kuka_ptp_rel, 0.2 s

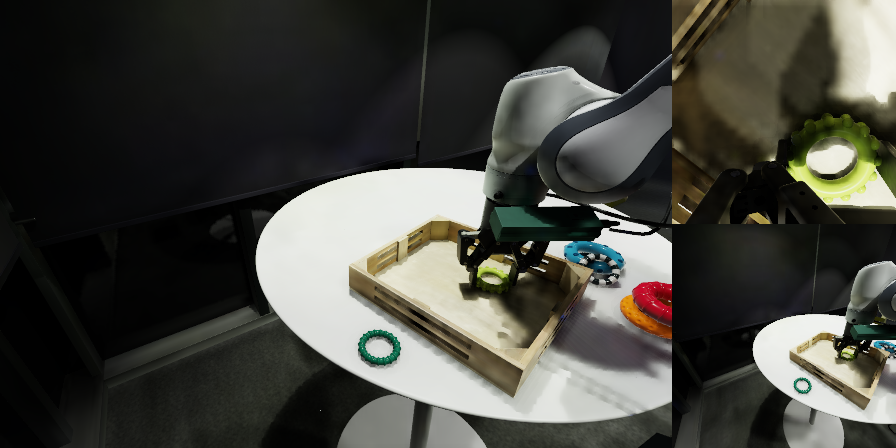R joints -11 25 19 -124 -16 145 56, 558 85 13, 1 0 -100, 57 82 1, 67. Camera 279 551 396, 77 -42 -48, -49 -87 -4

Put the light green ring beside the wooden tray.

PTP_REL {A1 -0.11, A2 0.09, A3 0.06, A4 0.09, A5 0.17, A6 -0.09, A7 -0.09}
GRIP(26.8)
